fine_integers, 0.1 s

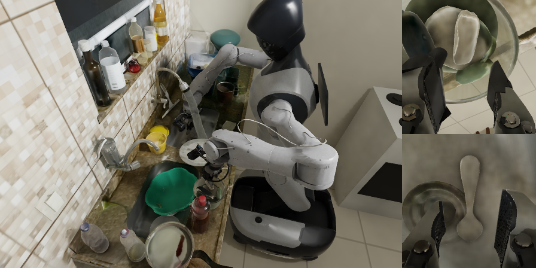R 491 -19 83, 13 32 -94, 93 -36 1, 41. L 228 406 272, 10 -7 -99, -55 -83 0, 29. Camera 136 983 1129, 17 -69 -71, -97 -25 1
49120,-1917,8291,-24115,-16469,-4288,4117,22792,40626,27216,29650,-8978,1748,2919

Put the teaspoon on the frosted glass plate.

48968,-1823,8190,-24074,-16492,-4240,4204,22906,40747,28268,29556,-8914,2440,3002
